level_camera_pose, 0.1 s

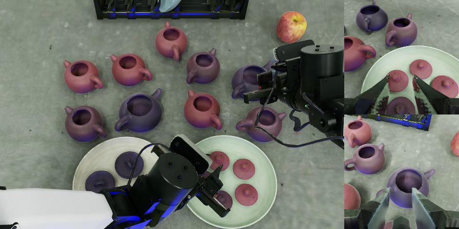R 197 602 457, -25 61 75, 95 2 30, 26. L 80 640 284, 60 51 61, 70 3 -71, 27. Camera 724, 1 85 52, 100 -1 0
R549650364475561575595502530026 L520660321560551561570503429027

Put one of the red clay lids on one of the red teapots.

R548651367475564572595501532025 L525662321563552557566503425026
